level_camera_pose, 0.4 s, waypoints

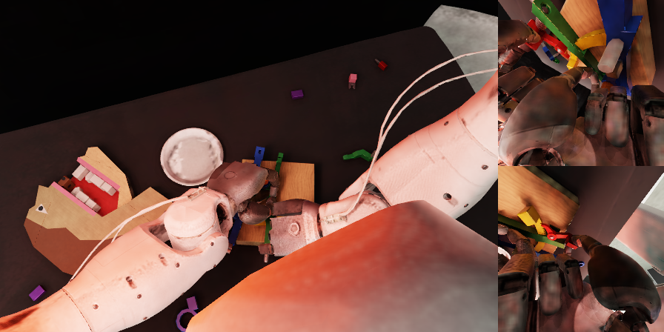R 68 732 124, -2 100 5, 94 3 -33, 5, tips -45 -86 191, -45 -100 193, -28 -77 96, -8 -81 89, 9 -88 81. L 52 738 226, 51 86 2, -5 0 100, 0, tips -45 90 186, -45 96 188, -29 79 95, -10 81 92, 9 87 82. Camera 801, 0 93 37, 100 0 0
R517683281498600505594503467005t500500500i500500500m500500500r500500500l500500500 L513685307551586502495500600000t500500500i500500500m500500500r500500500l500500500

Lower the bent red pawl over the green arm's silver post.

R517684281498600505594503466000i500501500 L513685306550587502495500600000
